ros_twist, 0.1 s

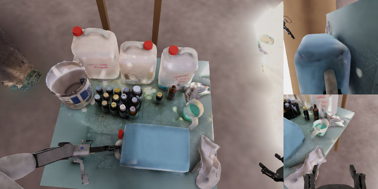R 262 -532 292, 71 40 -58, 50 -86 2, 70. L 292 103 94, 18 -96 -20, 1 21 -98, 24. Camera 146 -30 1109, 41 3 -91, 8 -100 0

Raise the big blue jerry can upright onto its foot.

right_twist: {linear: {x: 0.000, y: 0.000, z: 0.000}, angular: {x: 0.00, y: 0.00, z: 0.00}}
right_gripper: {position: 0.070}
left_twist: {linear: {x: 0.000, y: 0.043, z: 0.002}, angular: {x: 0.04, y: 0.00, z: 0.02}}
left_gripper: {position: 0.000}
